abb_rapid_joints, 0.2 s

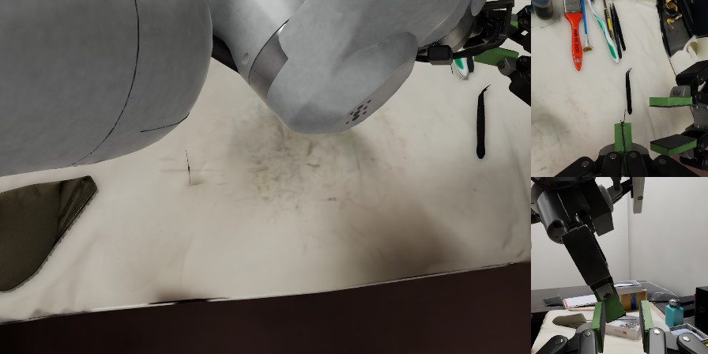R joints 67 -76 -111 -143 25 117 -126, 410 -260 247, 16 95 27, 99 -17 0, 35. L joints -73 7 21 -131 -1 170 -46, 406 -216 239, 36 -40 -84, -16 -92 37, 0. Camera -10 -3 841, 39 -2 -92, 0 -100 2
T_ROB_R: MoveAbsJ [67.3,-76.4,-110.5,-143.1,25.0,117.5,-126.0], vmax, fine, tool0;
T_ROB_R: g_MoveTo 35.3;
T_ROB_L: MoveAbsJ [-72.9,6.8,20.7,-130.9,-0.5,169.7,-46.3], vmax, fine, tool0;
T_ROB_L: g_MoveTo 0.4;

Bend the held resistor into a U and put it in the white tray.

T_ROB_R: g_MoveTo 35.0;
T_ROB_L: MoveAbsJ [-73.5,7.6,21.0,-127.1,0.6,167.3,-47.9], vmax, fine, tool0;
T_ROB_L: g_MoveTo 0.0;
